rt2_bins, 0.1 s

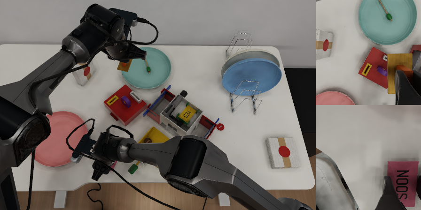R 201 157 15, 7 16 -98, 92 -40 0, 35. L 446 83 260, 31 -8 -95, -26 -97 0, 10. Camera -2 1 854, 44 -2 -90, -1 -100 2

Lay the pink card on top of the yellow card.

0 128 128 136 128 128 128 179 128 128 128 128 128 128 255
